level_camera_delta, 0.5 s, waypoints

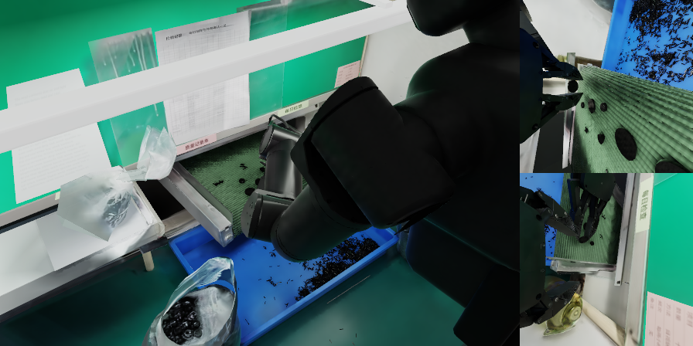R 208 696 966, -57 59 57, 71 -1 71, 103. L 126 740 939, 39 67 64, -85 -1 53, 31. Camera 942, 0 64 76, 100 0 0

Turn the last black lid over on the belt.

L499510503498499499513
